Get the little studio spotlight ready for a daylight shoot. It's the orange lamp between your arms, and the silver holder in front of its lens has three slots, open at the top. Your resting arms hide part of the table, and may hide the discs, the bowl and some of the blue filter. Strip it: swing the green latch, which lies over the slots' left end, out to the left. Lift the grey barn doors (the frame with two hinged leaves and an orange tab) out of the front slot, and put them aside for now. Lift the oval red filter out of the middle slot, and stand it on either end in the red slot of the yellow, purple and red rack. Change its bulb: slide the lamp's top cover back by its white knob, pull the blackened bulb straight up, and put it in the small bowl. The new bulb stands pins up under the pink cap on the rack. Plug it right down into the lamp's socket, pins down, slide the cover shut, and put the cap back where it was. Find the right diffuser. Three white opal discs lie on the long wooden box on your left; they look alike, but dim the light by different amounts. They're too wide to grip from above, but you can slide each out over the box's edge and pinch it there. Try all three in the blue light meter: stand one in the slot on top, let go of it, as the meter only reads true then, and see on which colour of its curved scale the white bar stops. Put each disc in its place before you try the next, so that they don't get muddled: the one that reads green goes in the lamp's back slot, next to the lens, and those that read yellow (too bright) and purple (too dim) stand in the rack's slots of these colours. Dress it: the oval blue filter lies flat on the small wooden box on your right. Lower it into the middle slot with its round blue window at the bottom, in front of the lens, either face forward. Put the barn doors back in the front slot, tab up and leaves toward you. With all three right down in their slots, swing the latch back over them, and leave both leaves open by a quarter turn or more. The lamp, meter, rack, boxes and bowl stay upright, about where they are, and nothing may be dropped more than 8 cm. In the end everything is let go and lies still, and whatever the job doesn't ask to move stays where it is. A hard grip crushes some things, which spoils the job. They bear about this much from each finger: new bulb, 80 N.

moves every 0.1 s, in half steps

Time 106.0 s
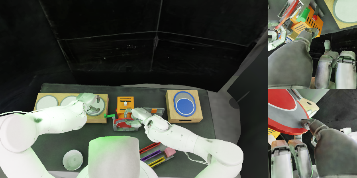C562 R493761335429570498501498400004e597706272 L454747349521597511484492598029e412642280

R498470501
R498470501
R500470500
R501474502
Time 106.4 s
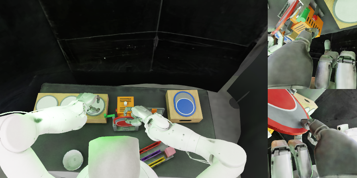C562 R493756335429570498501498400004e598704272 L454747349521597511484492598029e412642280

R501476502
R501472502
R500470500
R500470500
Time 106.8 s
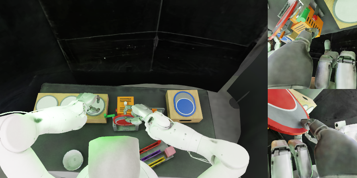C562 R493749335429570498501498400004e599702271 L454747349521597511484492598029e412642280

R501472502
R500474503
R499478493
R500480484
